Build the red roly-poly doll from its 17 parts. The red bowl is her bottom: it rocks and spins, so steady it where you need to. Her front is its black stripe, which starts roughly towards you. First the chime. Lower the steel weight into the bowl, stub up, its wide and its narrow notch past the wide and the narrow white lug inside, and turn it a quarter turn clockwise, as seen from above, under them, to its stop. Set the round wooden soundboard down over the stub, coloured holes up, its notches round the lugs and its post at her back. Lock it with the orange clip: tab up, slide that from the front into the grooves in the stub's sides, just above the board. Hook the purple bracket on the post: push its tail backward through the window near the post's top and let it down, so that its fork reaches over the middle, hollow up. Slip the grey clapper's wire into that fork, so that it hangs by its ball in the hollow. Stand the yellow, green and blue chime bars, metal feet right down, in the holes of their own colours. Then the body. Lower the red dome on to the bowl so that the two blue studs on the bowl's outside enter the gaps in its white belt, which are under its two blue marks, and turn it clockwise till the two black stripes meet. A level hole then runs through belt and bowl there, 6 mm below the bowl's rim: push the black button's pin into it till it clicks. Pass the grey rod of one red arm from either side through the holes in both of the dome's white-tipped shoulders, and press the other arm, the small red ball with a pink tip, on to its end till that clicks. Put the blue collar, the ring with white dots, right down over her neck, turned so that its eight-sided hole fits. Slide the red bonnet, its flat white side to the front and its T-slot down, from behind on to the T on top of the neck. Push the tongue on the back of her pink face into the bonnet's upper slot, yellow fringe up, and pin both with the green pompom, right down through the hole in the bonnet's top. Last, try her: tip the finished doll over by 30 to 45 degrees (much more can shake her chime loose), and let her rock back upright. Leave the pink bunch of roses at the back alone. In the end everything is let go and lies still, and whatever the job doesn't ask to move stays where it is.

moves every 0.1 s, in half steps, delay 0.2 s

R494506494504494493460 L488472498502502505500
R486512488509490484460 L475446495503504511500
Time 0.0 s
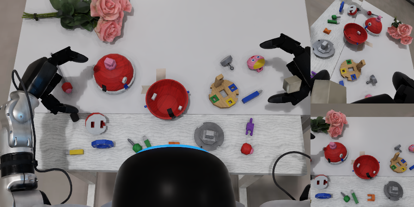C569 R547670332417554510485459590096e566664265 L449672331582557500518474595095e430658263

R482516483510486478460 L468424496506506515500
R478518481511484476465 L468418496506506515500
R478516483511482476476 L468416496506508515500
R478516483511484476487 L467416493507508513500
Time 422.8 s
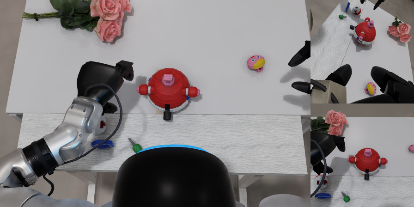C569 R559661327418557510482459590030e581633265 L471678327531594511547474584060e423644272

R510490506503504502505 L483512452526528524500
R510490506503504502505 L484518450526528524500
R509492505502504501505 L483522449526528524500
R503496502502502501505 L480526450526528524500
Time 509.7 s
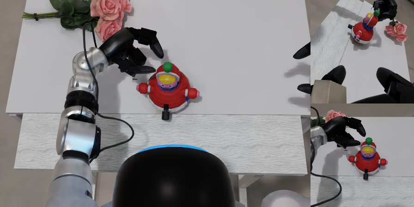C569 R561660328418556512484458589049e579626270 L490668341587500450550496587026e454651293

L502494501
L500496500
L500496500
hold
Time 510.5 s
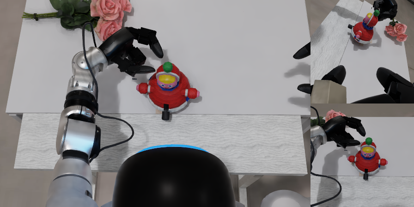C569 R561660328418556512484458589049e579626270 L490668341586501450550495586026e454651293

L492488502509482533533
L501488498510482535520
L501496494512480536513
L500502491512480536509
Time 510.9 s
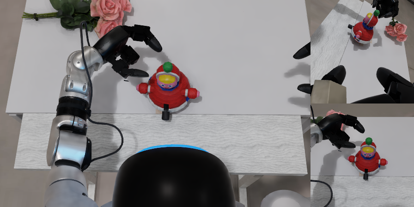C569 R561660328418556512484458589049e579626270 L487667341590513458543499590055e448655288

L501508489510480535507
L501512489510478535506
L504514489510478535505
L505514491510480531505
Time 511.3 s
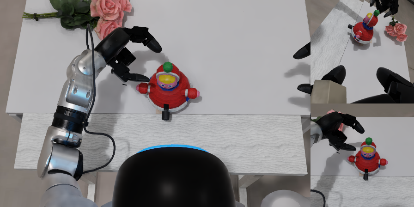C569 R561660328418556512484458589049e579626270 L488667339589533469533501594062e444657284

L505510496509482525500
L503512499506484522500
L507512499506486522500
L507514499506486522500
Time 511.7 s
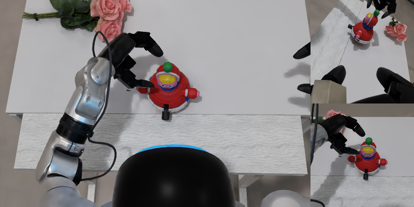C569 R561660328418556512484458589049e579626270 L489669338585549479523501597063e444659282

L506510501508486518500
L501504503508490511500
L497500505506494506500
L495498504
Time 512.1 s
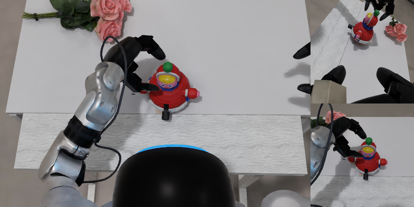C569 R561660328418556512484458589049e579626270 L491671337580558485517502599063e445659282

L495498504
L495498504
L495500504
L498500503
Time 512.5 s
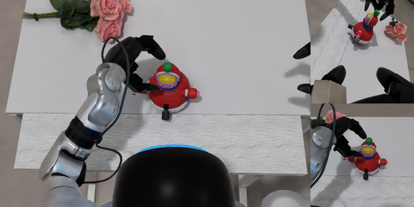C569 R561660328418556512484458589049e579626270 L491671337580559487516500599063e445659282

hold
hold
hold
hold
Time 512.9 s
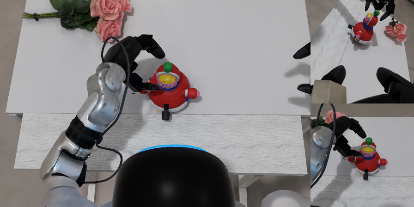C569 R561660328418556512484458589049e579626270 L491671337579560488515500599063e446659282

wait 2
L508506498
L516512495
L519516495
L519516495
L515514497500502500500
L514514496
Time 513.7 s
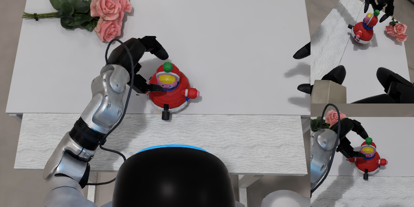C569 R561660328418556512484458589049e579626270 L493673337580559489515499599063e447660282

L509510496
L512508495
L514510496
L512510495
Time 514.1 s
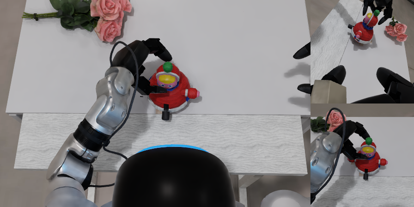C569 R561660328418556512484458589049e579626270 L495674337580559488515499599063e448661281

L506506497
L504502497
L504502497
L504502497
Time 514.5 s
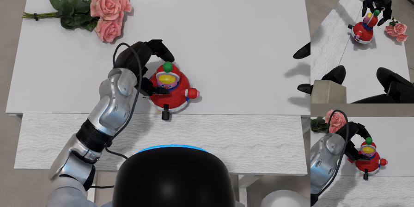C569 R561660328418556512484458589049e579626270 L496676337580559488515499599063e449662281

L504502497
L504500497
hold
hold
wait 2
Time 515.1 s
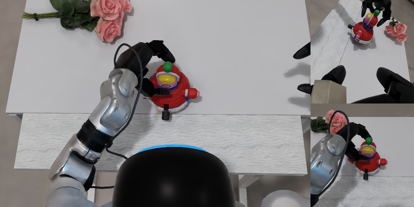C569 R561660328418556512484458589049e579626270 L497676336580559488516499599063e449662281

L500498500501500498460
L500498500501500498460
L500500500501500498460
L500500500500500500460
L500500500500500500460
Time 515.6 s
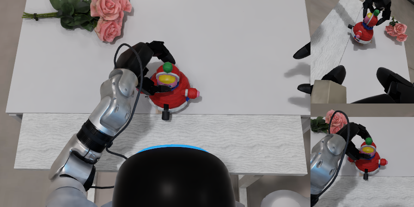C569 R561660328418556512484458589049e579626270 L497676336580559488516499599050e449662281

L500500500500500500460
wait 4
L487500502498500487490
L473498503497500477490
L465498506494500469490
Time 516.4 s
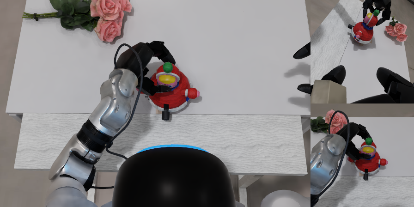C569 R561660328418556512484458589049e579626270 L497676336580559488516499599050e449662281

L459500507494500469490
L459502507495500468490
L459504507493500467490
L460506505493500467490
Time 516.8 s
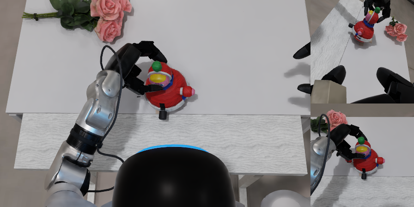C569 R561660328418556512484458589049e579626270 L491676337588545487516498599050e446663278

L460508505493500467490
L460510505493500467490
L460512505493500467490
L474510501494500478490
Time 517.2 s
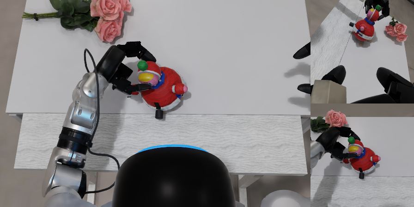C569 R561660328418556512484458589049e579626270 L485676338595527485516498599050e445664276

L478510502494500478490
L481510501493500480490
L478510502494500478490
L485508498494500485490
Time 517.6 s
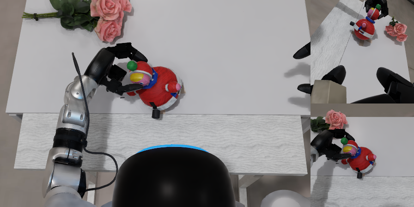C569 R561660328418556512484458589049e579626270 L480677339598513485516497599050e445663276

L487508499496500486490
L487508499496500486490
L484510500495500484490
L484510500494500483490
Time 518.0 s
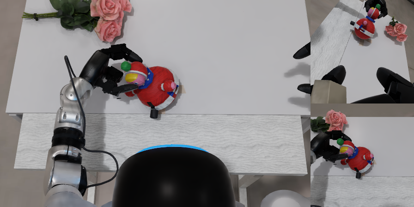C569 R561660328418556512484458589049e579626270 L477678339599505485515497599050e446663277

L488510500496500486490
L494506499496500491490
L497504496
L500504496
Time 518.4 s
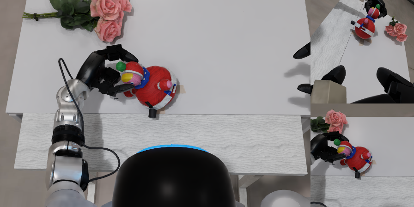C569 R561660328418556512484458589049e579626270 L475679340599497485515497599050e447662279

L499504497
L501504498
L501504498
L501504498
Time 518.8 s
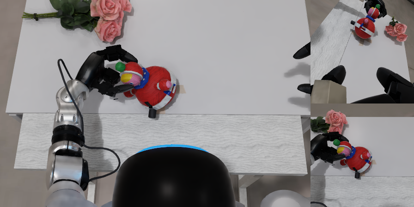C569 R561660328418556512484458589049e579626270 L475679340599495485515497599050e447662279

hold
hold
hold
hold
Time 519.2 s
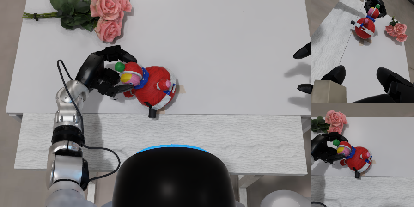C569 R561660328418556512484458589049e579626270 L475680340599494485514498599050e447662279

L501502498499500502532
L501500498501500503532
L494496499501500503528
L484484505503500502517
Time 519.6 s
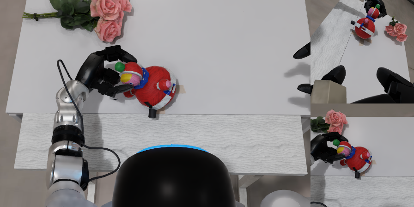C569 R561660328418556512484458589049e579626270 L475680339599494485515499599055e447662279

L456462510503500499512
L433444513503498499508
L410422518504496497507
L405414518504498497505
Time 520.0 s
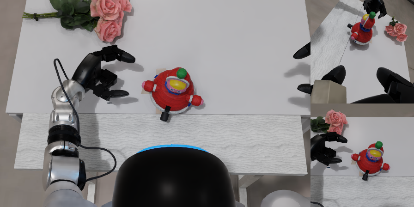C569 R561660328418556512484458589049e579626270 L471678339599496484516501599070e444661279

L435438514505498496505
L468470508
L492490502
L494488503
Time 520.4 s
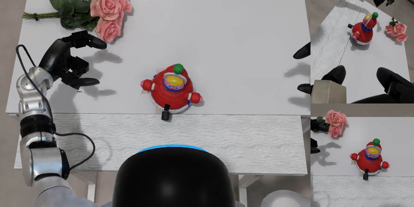C569 R561660328418556512484458589049e579626270 L458668342599497484516500599072e438655282

L495486504
L495486504
L496490503
L499492502
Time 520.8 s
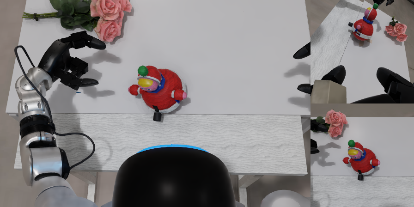C569 R561660328418556512484458589049e579626270 L458667342599495484516500599072e438655282

L499496502
hold
hold
hold
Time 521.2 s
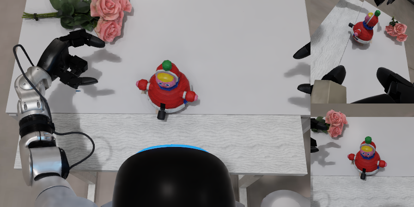C569 R561660328418556512484458589049e579626270 L458666342599495484516498599072e438655282

hold
hold
hold
hold
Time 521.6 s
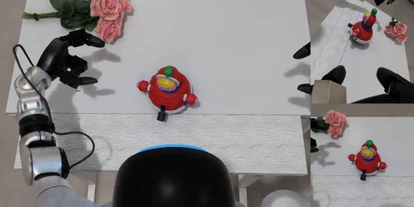C569 R561660328418556512484458589049e579626270 L457666342599495484515498599073e438655282

hold
hold
hold
hold
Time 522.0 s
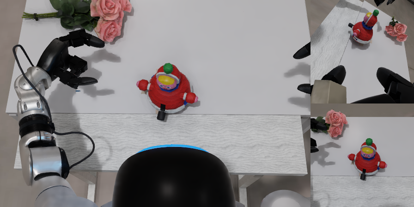C569 R561660328418556512484458589049e579626270 L457666342599495485515498599073e438655282

L486482492507502513500
L474466485513502526500
L465452480519504536500
L470452481518504538500
L468452480518504538500
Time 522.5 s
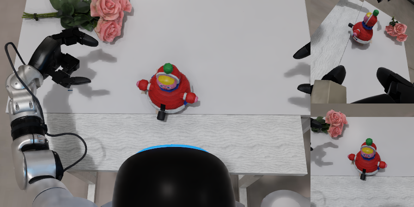C569 R561660328418556512484458589049e579626270 L455664341599502484516496599073e436654280

L466452479519504536500
L463452480519504536500
L462454479519504536500
L462454479521504537500
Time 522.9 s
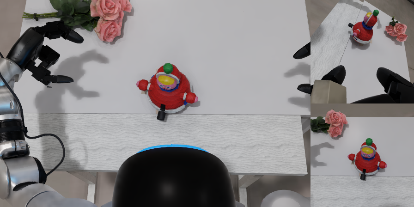C569 R561660328418556512484458589049e579626270 L448654337594529483521487597073e429649276

L462454479521504537500
L460452478521502537500
L459452479521502537500
L459452479521502537500
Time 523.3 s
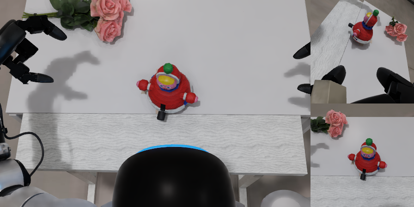C569 R561660328418556512484458589049e579626270 L442645334585551486527481594073e424644273

L459452479519502536500
L459450479521502537500
L459450479521502537500
L471468486514502524500
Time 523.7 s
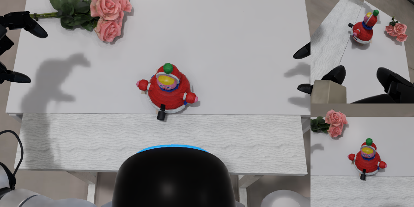C569 R561660328418556512484458589049e579626270 L435637330571570491534477591073e421638271

L483486493506500510500
L492498498
L491500500
L493498501
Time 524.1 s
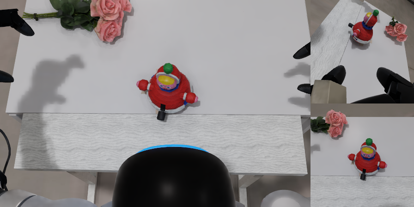C569 R561660328418556512484458589049e579626270 L432632328561579495540475588073e420634270

L494500499
L496500500
hold
hold
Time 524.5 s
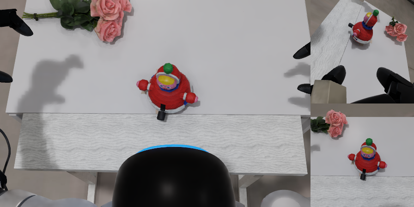C569 R561660328418556512484458589049e579626270 L431632328561579495539475589073e420634270

hold
hold
hold
hold
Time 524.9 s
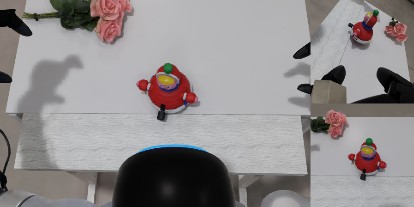C569 R561660328418556512484458589049e579626270 L431632328561579495539475589073e420634270

hold
hold
hold
hold
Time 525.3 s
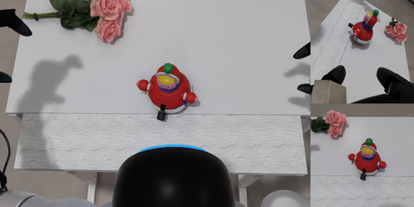C569 R561660328418556512484458589049e579626270 L431632328561579495539475589073e420634270

hold
hold
hold
hold
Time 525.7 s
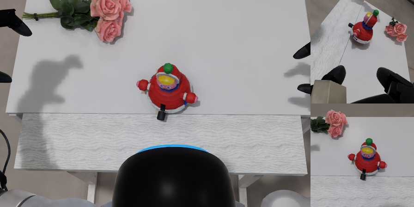C569 R561660328418556512484458589049e579626270 L431632328561579495539475589073e420634270

hold
hold
hold
hold
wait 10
done
